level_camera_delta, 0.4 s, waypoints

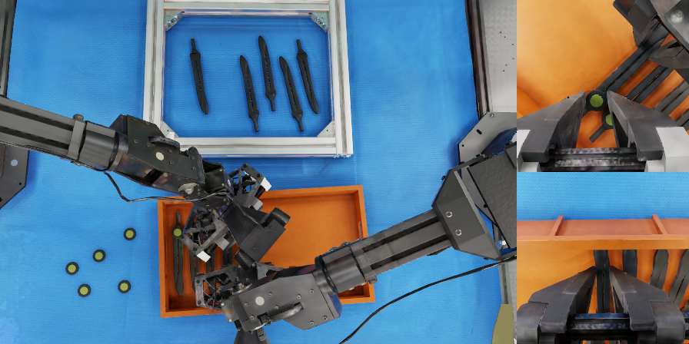R 14 769 -25, 0 99 12, -100 1 -7, 12. L 8 754 53, 34 90 -28, -65 1 -76, 20. Camera 787, 4 98 19, 100 -4 0

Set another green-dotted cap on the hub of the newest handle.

R500500500500500500492 L499504501500500500515
